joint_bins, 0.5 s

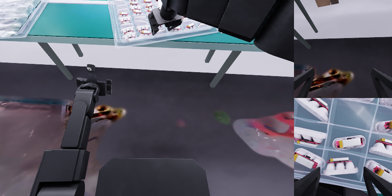R joints -78 10 87 -54 -82 -20 62, 757 -32 32, 33 16 -93, 41 -91 -1, 74. L joints 6 -8 0 86 1 -1 -34, 612 269 -140, 85 8 -53, 1 -99 -13, 99. Torso joints 160. Base. Camera 215 23 372, 51 1 -86, 1 -100 -1

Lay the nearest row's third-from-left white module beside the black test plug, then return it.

128 127 130 129 129 128 127 173 128 128 128 128 128 128 128 253 128 128 128 128
